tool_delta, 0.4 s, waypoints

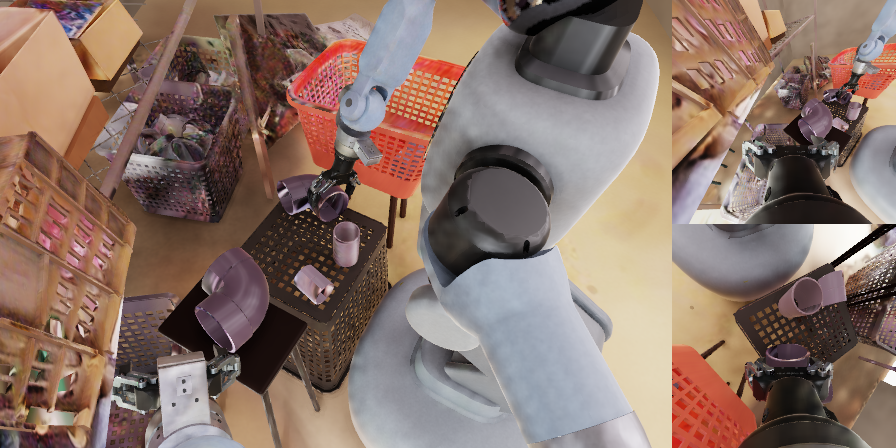R -14 914 768, -26 96 -10, -83 -28 -49, 95. L -216 592 237, -39 63 67, 92 26 29, 103. Camera 1334, 0 79 61, 100 0 0

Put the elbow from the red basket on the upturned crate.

R499498506500500500459 L498521514490497528500
